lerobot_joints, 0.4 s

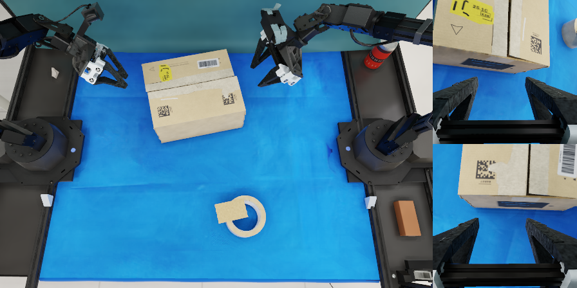R joints -43 -10 32 46 52 -82, 159 -122 167, -19 64 -75, 96 27 -2, 56. L joints 65 -18 52 -59 63 69, 150 227 163, -21 -74 -64, -82 -22 53, 55. Camera -264 -12 788, 35 0 -94, 0 -100 0
{"right_j1.pos": -42.8, "right_j2.pos": -9.7, "right_j3.pos": 31.9, "right_j4.pos": 46.1, "right_j5.pos": 52.0, "right_j6.pos": -82.4, "right_grip.pos": 100, "left_j1.pos": 64.8, "left_j2.pos": -18.3, "left_j3.pos": 51.5, "left_j4.pos": -58.6, "left_j5.pos": 63.2, "left_j6.pos": 69.0, "left_grip.pos": 99}

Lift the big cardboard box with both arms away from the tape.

{"done": true}
